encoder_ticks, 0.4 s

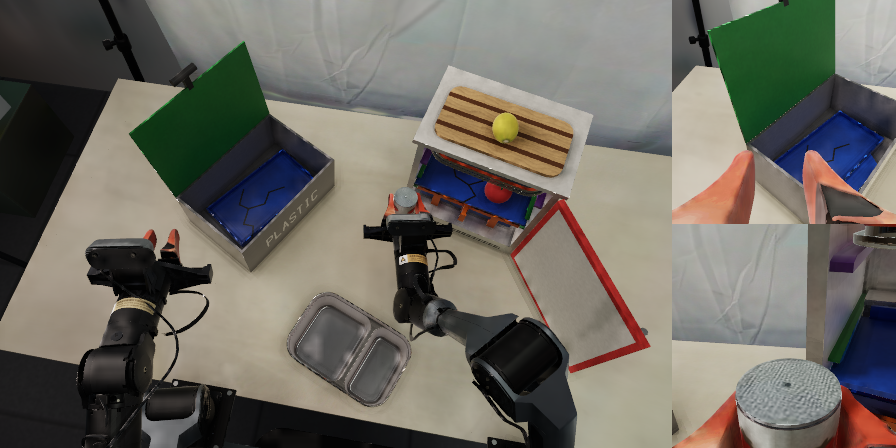R joints 54 119 -55 43 -58 -20, 437 -23 143, 97 19 -13, 19 -98 -1, 43. L joints 12 31 -38 -4 35 5, 217 335 314, 90 17 -39, 18 -98 -2, 26. Camera -19 33 970, 42 7 -90, 17 -99 0
2662,3404,1417,2537,1388,1823,43,2180,2404,1619,2000,2448,2108,26

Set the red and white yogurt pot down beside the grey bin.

2639,3483,1329,2343,1444,1909,38,2180,2404,1619,2000,2448,2108,27
